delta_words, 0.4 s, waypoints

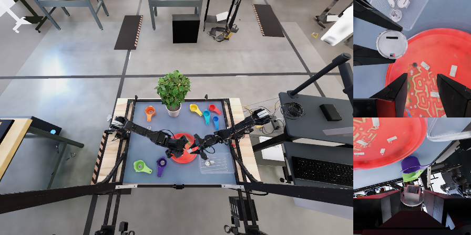R 102 896 160, -83 47 -31, 19 -29 -94, 32. L 43 898 171, 60 80 -9, -71 47 -53, 29. Camera 1035, 0 90 43, 100 0 0

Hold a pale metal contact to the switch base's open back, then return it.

R left 1 up 3 tipaway 4 tipright 12 close 32 L left 13 down 16 away 3 tipnear 4 ccw 5 tipleft 4 close 1
